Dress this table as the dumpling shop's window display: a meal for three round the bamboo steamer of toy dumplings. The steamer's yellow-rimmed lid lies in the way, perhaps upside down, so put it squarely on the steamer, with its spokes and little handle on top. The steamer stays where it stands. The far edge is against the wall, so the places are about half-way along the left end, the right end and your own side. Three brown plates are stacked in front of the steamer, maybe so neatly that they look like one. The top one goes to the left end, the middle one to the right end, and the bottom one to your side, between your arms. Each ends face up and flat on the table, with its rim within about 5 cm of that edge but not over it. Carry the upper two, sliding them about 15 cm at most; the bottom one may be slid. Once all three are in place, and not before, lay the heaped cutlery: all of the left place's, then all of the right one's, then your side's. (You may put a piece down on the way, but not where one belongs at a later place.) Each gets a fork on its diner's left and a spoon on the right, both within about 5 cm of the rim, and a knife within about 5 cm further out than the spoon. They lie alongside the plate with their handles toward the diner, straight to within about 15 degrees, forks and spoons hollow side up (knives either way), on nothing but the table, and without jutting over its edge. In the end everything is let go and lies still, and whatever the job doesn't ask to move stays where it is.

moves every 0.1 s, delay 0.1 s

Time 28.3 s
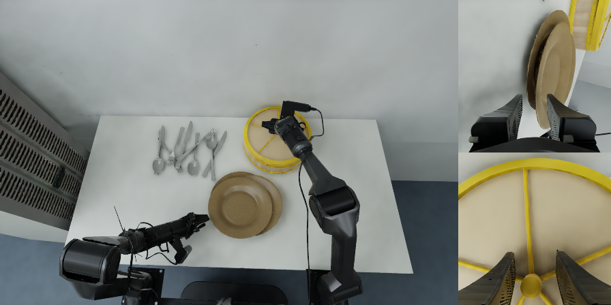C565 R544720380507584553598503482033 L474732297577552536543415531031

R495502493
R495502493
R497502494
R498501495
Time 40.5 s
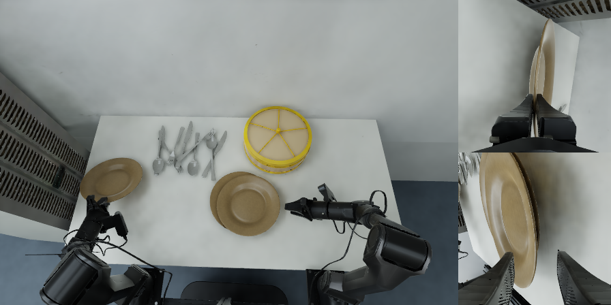C565 R546732305421558520556581483034 L384728314488559580495419559004

L508508502503502498497
L507507501502502498497
L508505501502502498497
L508504500
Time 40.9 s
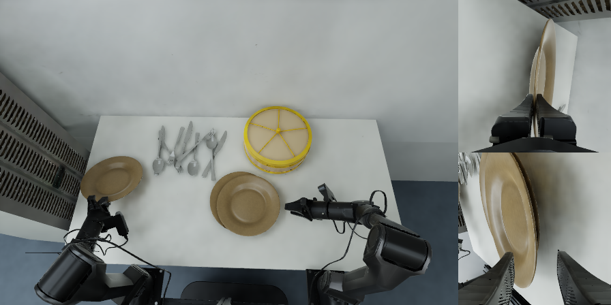C565 R546732305421558520556581483034 L384729315488557581495418557004

L508504500
L508503500
L508503500
L508503499
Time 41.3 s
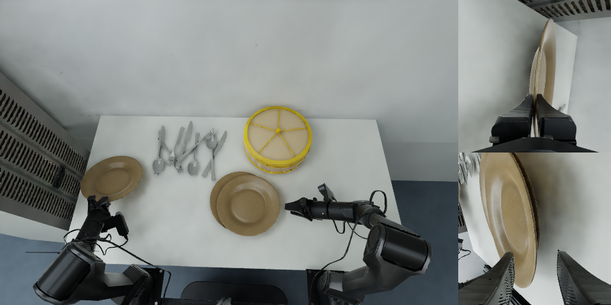C565 R546732305421558520556581483034 L384729315488557581496418557004

L508503499
L508503500
L508503500501501497529
L507502500500501498529
L506497503503501499520
L500485510507501501500
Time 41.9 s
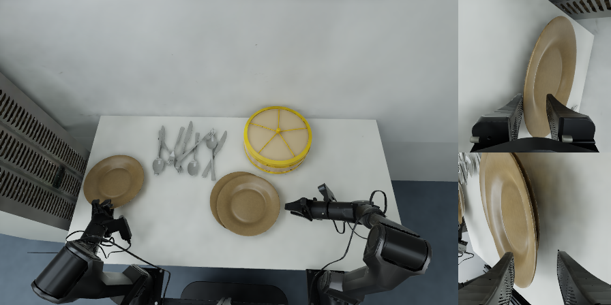C565 R546732305421558520556581483034 L386735311490564576492423563032

L500485510507501501500
L500487509506501501500
L499490507505501501500
L498498505503500501500
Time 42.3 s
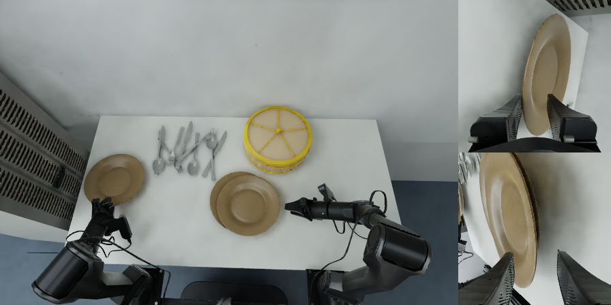C565 R546732305421558520556581483034 L387732313491560579493420560032

L497505503
L497512501
L499517499
L501519499
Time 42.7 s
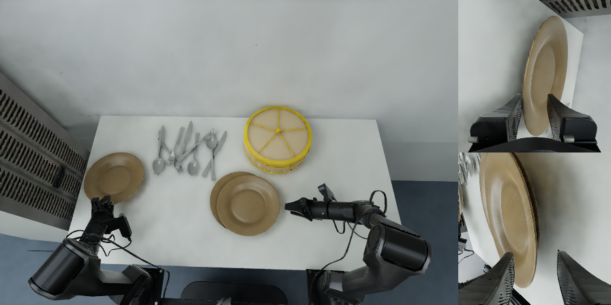C565 R546732305421558520556581483034 L386734315490558581494419558032

L502520498
L503516495
L503512492
L504505488
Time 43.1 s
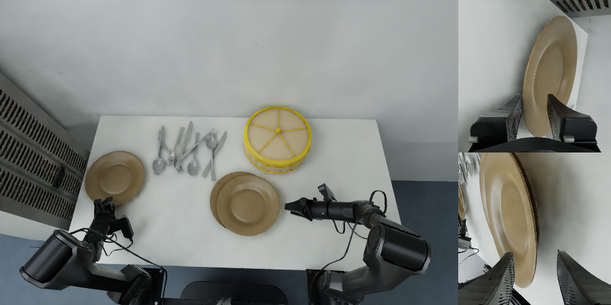C565 R546732305421558520556581483034 L386738314490558581495418557032

L504499484
L506497482
L507495481
L507496481497500498500
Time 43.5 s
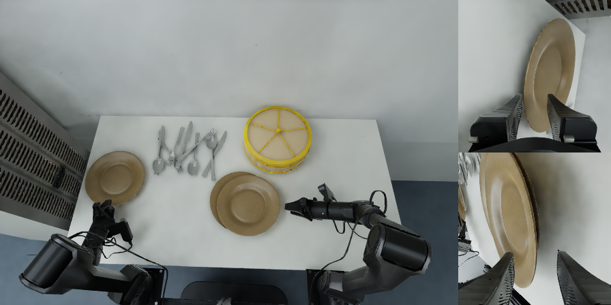C565 R546732305421558520556581483034 L386735311489556582495417556032

L506497482497500498500
L513500484496503498500
L519501486494506498500
L531503494493512499500
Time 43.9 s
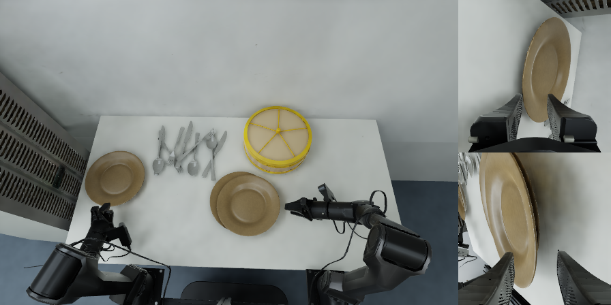C565 R546732305421558520556581483034 L389732307492556582497417556032

L539504501493516499500
L532506501494513499500
L534507502494514499500
L538508503494516500500
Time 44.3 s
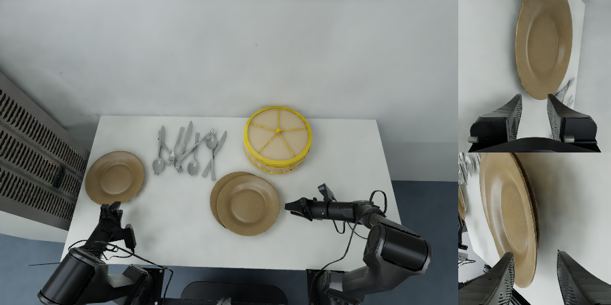C565 R546732305421558520556581483034 L399731309505559581506419559032

L533508502495514500500
L535508500495515500500
L539508499495517500500
L534508498495515501500
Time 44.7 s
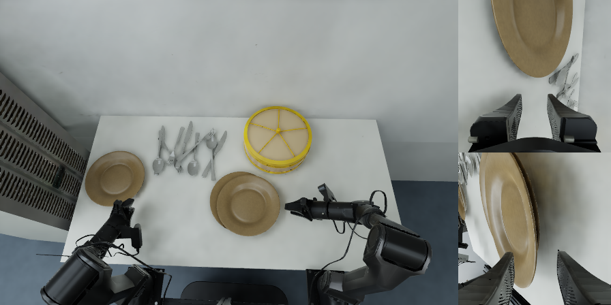C565 R546732305421558520556581483034 L411731312520560577517420558032

L535508496495516501500
L538508496494517501500
L531508495495514501500
L532507495495515502500
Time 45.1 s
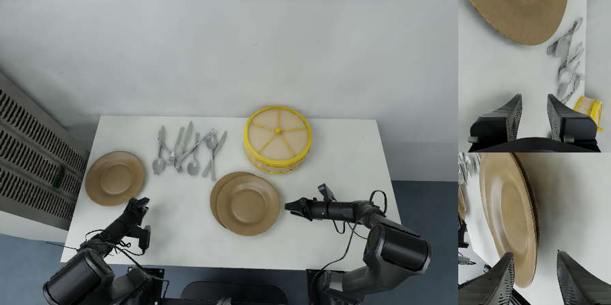C565 R546732305421558520556581483034 L424732312534562570528422555032

L535507496496518503500
L527506496496514502500
L527504498497515502500
L531503500497518503500
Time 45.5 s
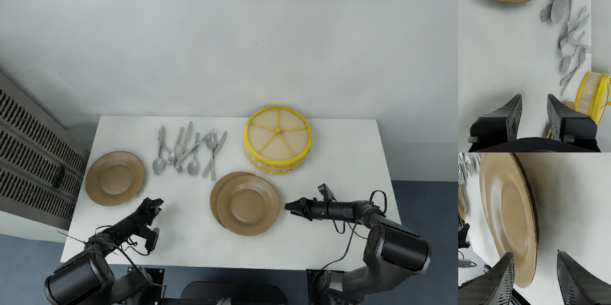C565 R546732305421558520556581483034 L435732311546563562538423551032

L524504500497514503500
L525504500496514503500
L530503501496516502500
L525503501496514502500
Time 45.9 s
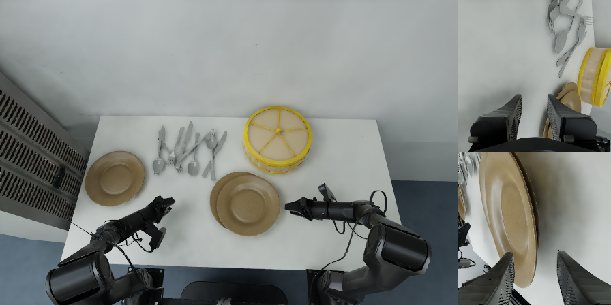C565 R546732305421558520556581483034 L446731312557564551548423543032

R496503500 L527503501497514503500
R491507501 L532502501497515503500
R490508501 L530502502497514503500
R490509502500501500500 L531503500497514504500
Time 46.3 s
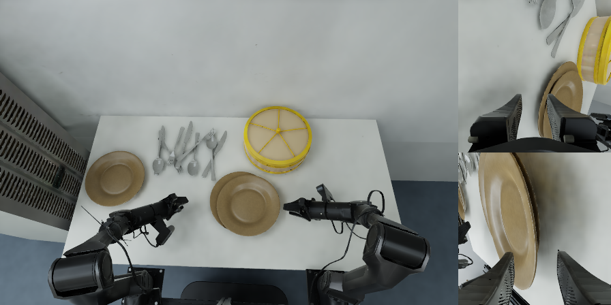C565 R543734305421558519555581483034 L458730312565565539555424534032

R490509502 L533504498498515504500
R490508502 L530505498498514504500
R490508502 L525510496499513505500
R491507502 L520514495499511505500
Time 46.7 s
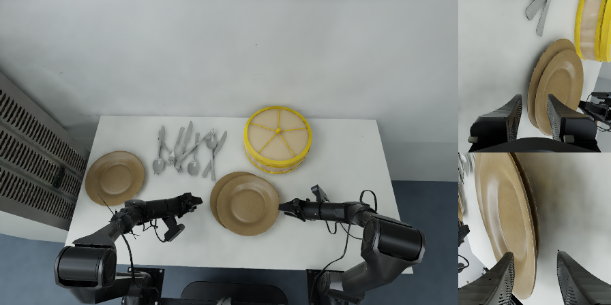C565 R540737305421558519555581482034 L469729311570566526561425525032

R492507503 L515515495500510506500
R494505502 L510514497501508505500
R495505502 L504514500501505504500
R495504501 L499516502501502504500
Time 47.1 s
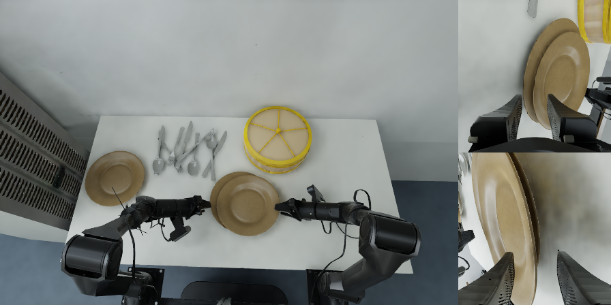C565 R538739306421558520555581482034 L475733308571568518565426519032

R495504501 L497515504501500503500
R496504501 L496515504501500503500
R496504501 L496515503500500503500
R496503501 L496516501500500503500
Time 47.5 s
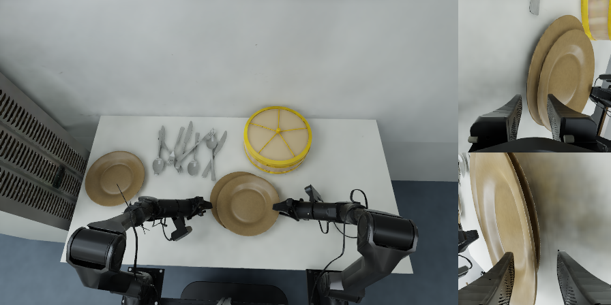C565 R536740306421558520555581482034 L475735308571568518565426517032

R497503501 L496514501500499503500
R498502501 L496511501500499503500
L495510499499499503500
L495509498499499504500
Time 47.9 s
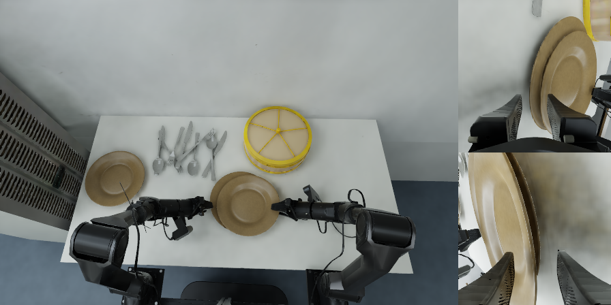C565 R535740307421558520555581482034 L475737309572567519565426517032

L495509498499499504500
L495509498499500503500
L495508498499499503500
L495507498
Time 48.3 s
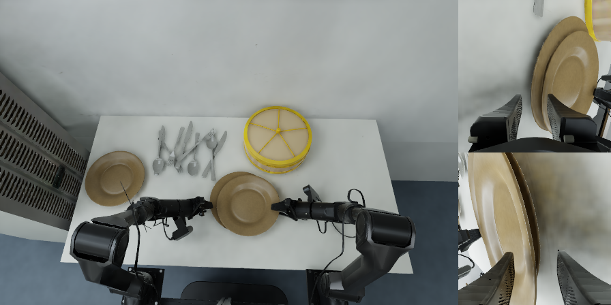C565 R535740307421558520556581482034 L475738309571568519566427517032

L496505499
L498502500
hold
hold
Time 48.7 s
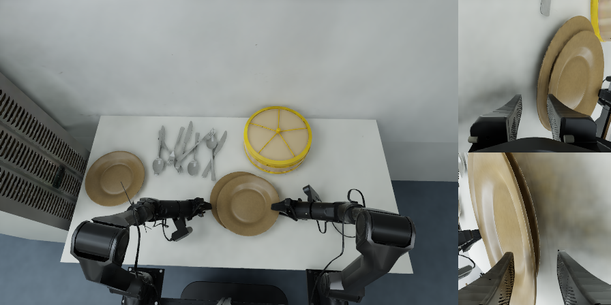C565 R535740307421558520556581482034 L474739309569570519567428518032

hold
R500500500499500500466
R500500500499500500466
R500500500499500500482
R503503500499501498493
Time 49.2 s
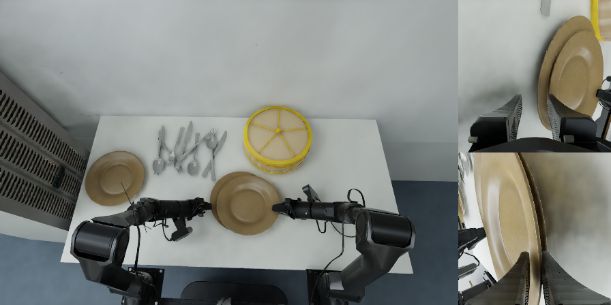C565 R534739307419555520553583483007 L474739309569570519567428518032

R504505500499501497493
R504505500500501497493
R504505500
R503505500
R503505500
R503504500
R503504500
R503504500
R503504500
R503504500
R503494500
R503484500
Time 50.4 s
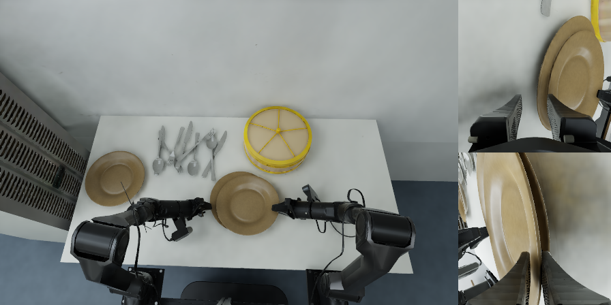C565 R534738307420556520553583483007 L474739309569570519567428518032

R503475499
R501469499
R499463500
R497460500500499503494
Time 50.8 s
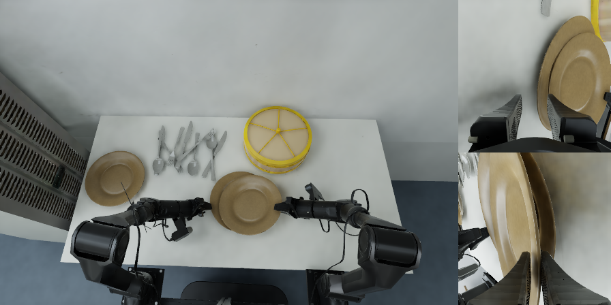C565 R536733307424561521558579481006 L474739309569570519567428518032

R497457499500499504495
R497455497500500505500
R505451491500506504500
R512446485501510504500
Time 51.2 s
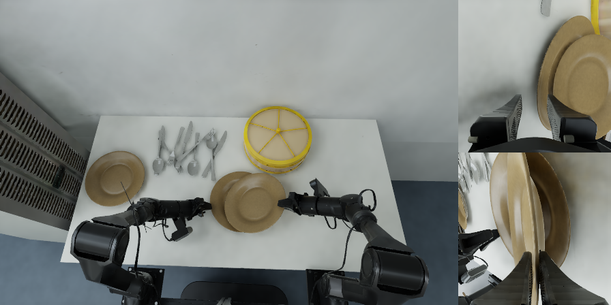C565 R539723307427564525560577477004 L474739309569570519567428518032

R516448479501514503497
R518456474500515502497
R518467473499516501497
R518475473499517500497
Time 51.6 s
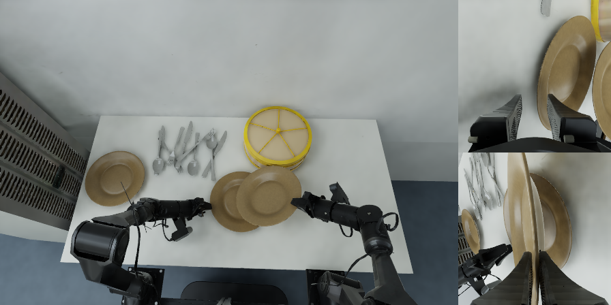C565 R549710304438566544556575465004 L474739309569570519567428518032

R520482476499517499497
R521487479499517499497
R525493484499516498497
R529496489499516498497
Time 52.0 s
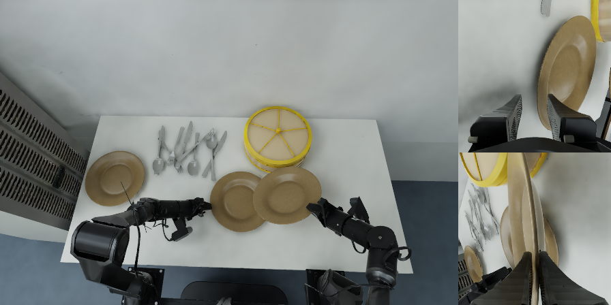C565 R560707299456569558549572451004 L474739309569570519567428518032

R517496491499509500497
R517496496500506502497
R520497501500505503497
R527497505501506502497
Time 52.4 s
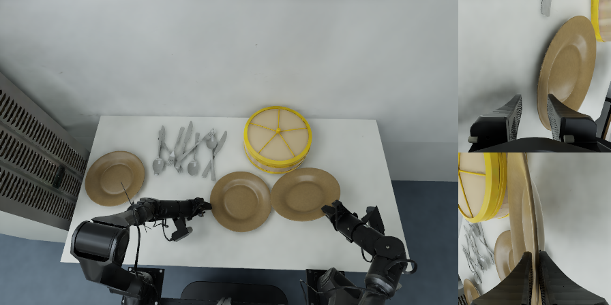C565 R571708298470571564543570443004 L474739309569570519567428518032

R516495504501502503497
R518494508503501504497
R523494512504502505497
R530495515506503506497
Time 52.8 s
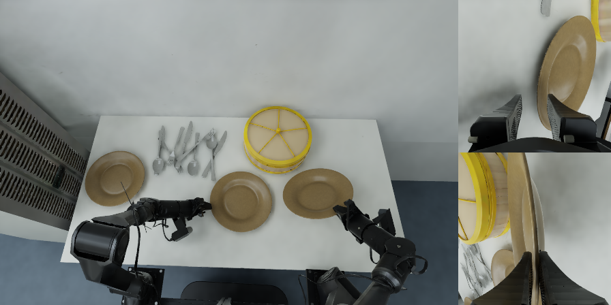C565 R580711299474572565538569439004 L474739309569570519567428518032

R520492512506501505497
R521493512507501504497
R524496512507501506497
R531497514508503506497
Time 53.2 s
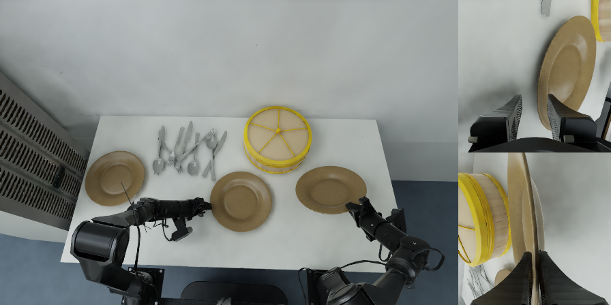C565 R591714302477570568531571437004 L474739309569570519567428518032

R521494512507501505497
R522495511508502505497
R525497511509502505497
R531500511509504506497
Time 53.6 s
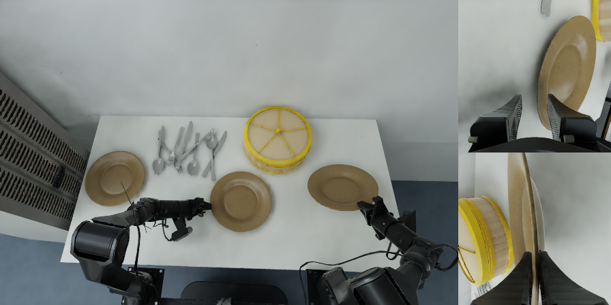C565 R602718304480567571524574437004 L474739309569570519567428518032

R522495510509502504497
R522497509509503504497
R524500509510503505497
R521499509509503504497
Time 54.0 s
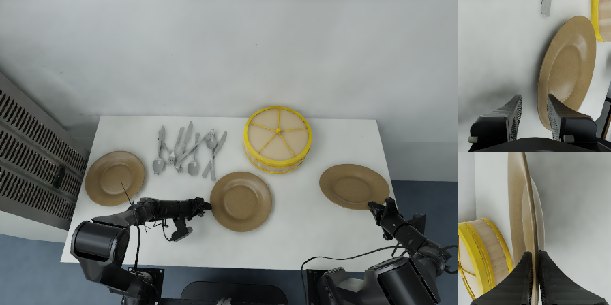C565 R612723305484565574516576437004 L474739309569570519567428518032

R517500509509502503497
R511502508509501503497
R505498508509499503497
R501499508508498502497
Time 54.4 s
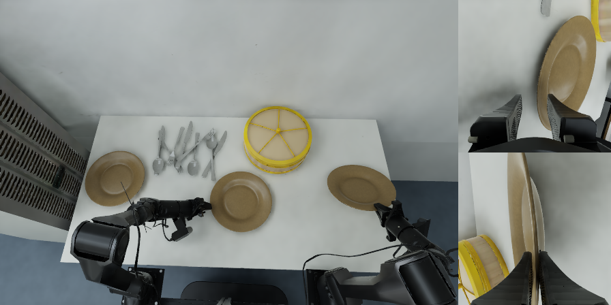C565 R618728305487563577511578438004 L474739309569570519567428518032

R498501506507497501497
R497503506506497501497
R496502504505497501497
R495503503504497502497
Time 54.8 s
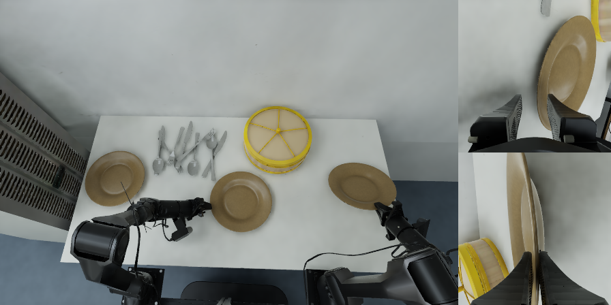C565 R619730307487560579512580441004 L474739309569570519567428518032

R494504502504497502497
R494505502503497502497
R494507501503497501497
R494508500502498501497
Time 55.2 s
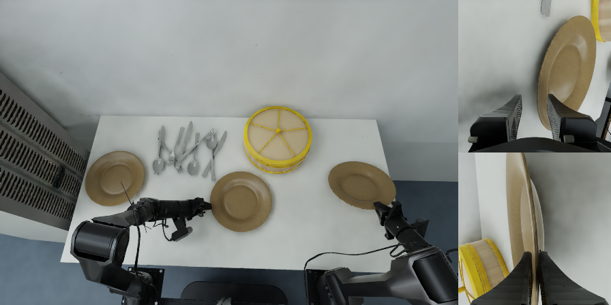C565 R619731307486558580512581443004 L474739309569570519567428518032

R494509500502498501497
R494507499501498502497
R494506499500497501497
R494504498
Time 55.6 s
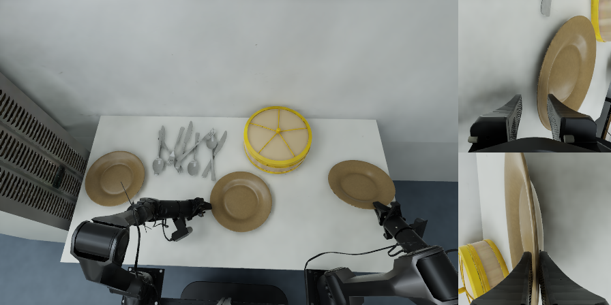C565 R619732308487557581511582444004 L474739309569570519567428518032

R494504498
R494504499
R494504498
R494504499
R494504499
R494504499 L504502501
R494504499 L509505502
R494504498 L511506504
R494504498 L512505506
R494504499 L510503507
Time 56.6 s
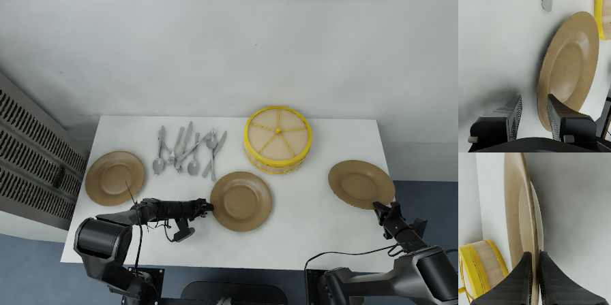C565 R619732308487557581511582444004 L477741308569570518567429519032

R494504499 L510503507
R494504499 L509503507
R494503498 L509503507
R494503498 L508502506
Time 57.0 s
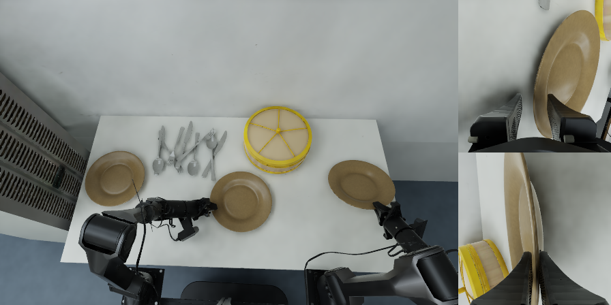C565 R619732308487557581511582444004 L480742309569570518567429519032

R494504499 L506501505
R494504499 L503500504
R494503499 L502500504
R495503498 L501500504
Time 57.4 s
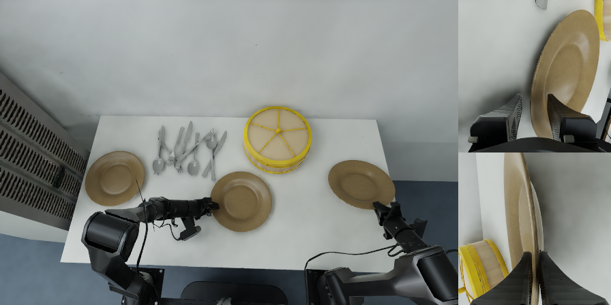C565 R619732308487557581511582444004 L481742310569570518567428519032

R495503498 L501500504
R495503499 L501500503
R494503499
R495503499
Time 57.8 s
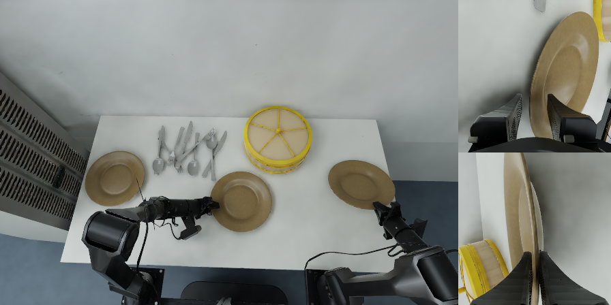C565 R619732308487557581511582444004 L481742311569570519567428518032

R495503498
R495503498
R495503499500498501525 L500500500500500500494
R495503499500498501525 L500500500500500500494
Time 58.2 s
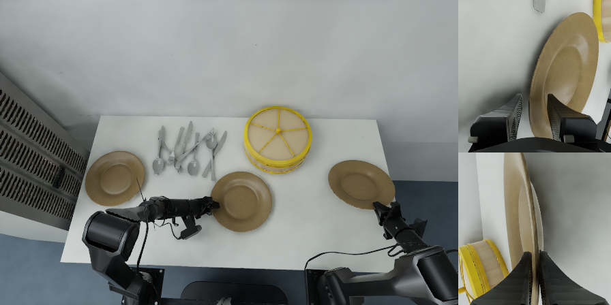C565 R619734307487559580511581442012 L481742311569570519568428518030

R495498501502498501516 L500500500500501500488
R495488506506498501500 L500500500500501499488
R497487507506498501500 L500500500500500499488
R498489506505499501500 L500499499500500499490
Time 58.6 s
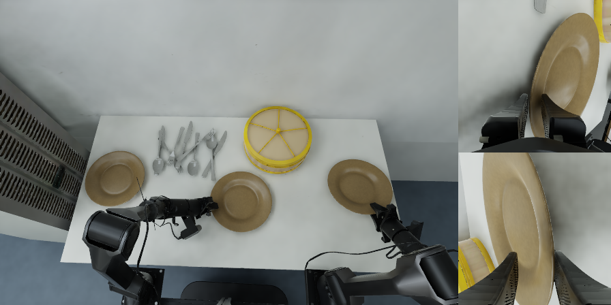C565 R617736306484560578512580441028 L481742311569570519568428518014

R500492504503500500500 L500499499500500500492
R502494503 L500500499500500500495
R503496502 L499501499500500501495
R503504501 L499501499500500501504
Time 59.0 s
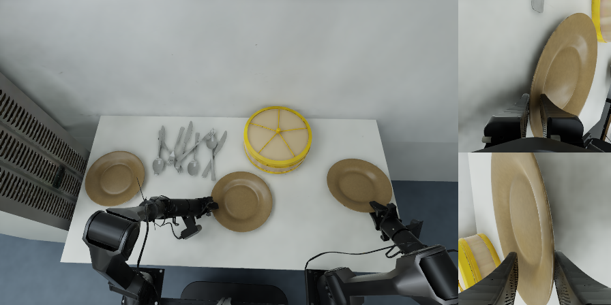C565 R617735307484558580512581443028 L481742311570569519567428518014

R503513501
R502520500
R500526499
R500522495
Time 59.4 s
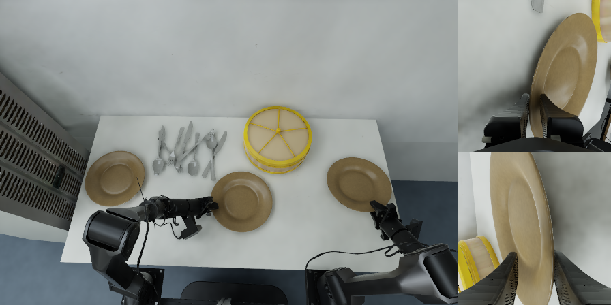C565 R618738308484557581513582445028 L481742311570569519567428518014

R500518491
R501508485
R502500480
R501495477 L496501490
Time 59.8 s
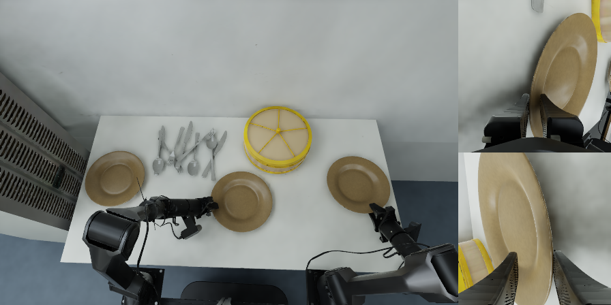C565 R620740305486557581513582444028 L481742311570569519567428518014

R499490477 L494500480
R498485489499499499500 L492501473
R498480500500499496500 L492502470
R499474513501499493500 L493503471
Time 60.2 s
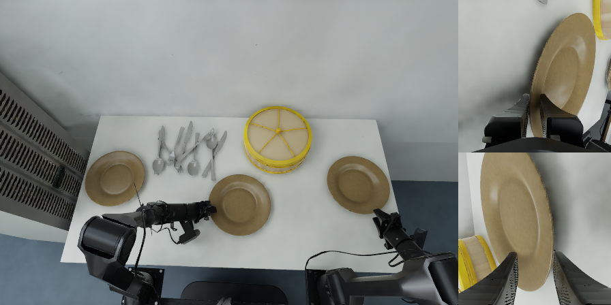C565 R620735301487557581514582445028 L479741305569569521567428519013

R498473519501499492500 L494503473
R499474521501500492500 L495503476
R503483515501502494500 L497503482
R505493507499502496500 L496503481
